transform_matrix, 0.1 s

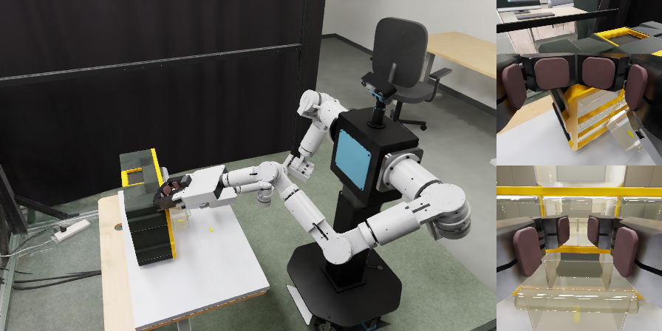R 797 -235 159, 100 0 5, 0 -100 -2, 37. L 861 -78 323, 80 -47 -37, -52 -86 -2, 1. Base. Camera 891 1025 1174, -28 -78 -56, -94 34 0
right matrix: -0.051 0.002 0.999 0.797 -0.022 -1.000 0.000 -0.235 0.998 -0.022 0.051 0.159; gripper: 0.037
left matrix: 0.309 -0.517 0.798 0.861 -0.206 -0.856 -0.474 -0.078 0.928 -0.018 -0.371 0.323; gripper: 0.001
base: 0.000 0.000 0.000

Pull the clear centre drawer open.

right matrix: -0.052 0.003 0.999 0.801 -0.021 -1.000 0.002 -0.234 0.998 -0.021 0.052 0.160; gripper: 0.035
left matrix: 0.310 -0.517 0.798 0.862 -0.205 -0.856 -0.475 -0.078 0.928 -0.017 -0.372 0.323; gripper: 0.000
